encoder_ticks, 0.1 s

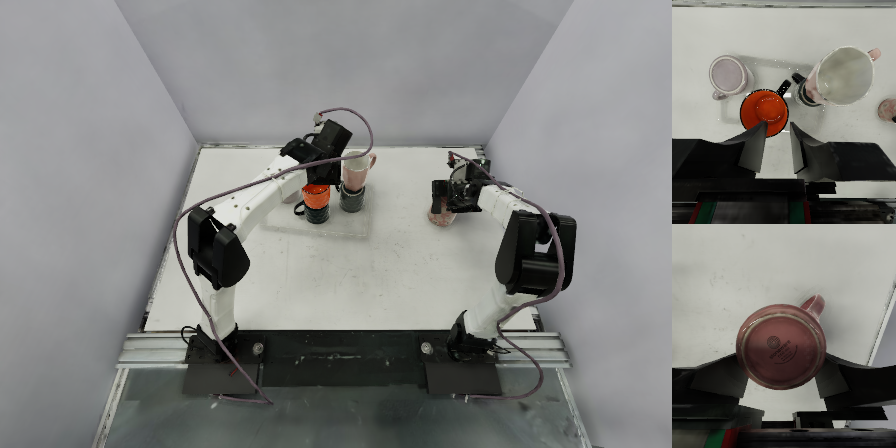R joints -8 103 67 -22 -6 -10, 414 -348 73, 55 4 -83, 7 -100 0, 83. L joints -38 116 113 -52 -24 -29, 426 46 213, 68 1 -73, 0 -100 -2, 35. Camera -112 12 858, 51 0 -86, 0 -100 0
1955,3217,2806,1801,1975,1938,83,1615,3367,3338,1460,1769,1719,35

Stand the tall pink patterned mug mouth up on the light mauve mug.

1955,3204,2823,1804,1975,1938,65,1609,3366,3345,1463,1764,1714,36
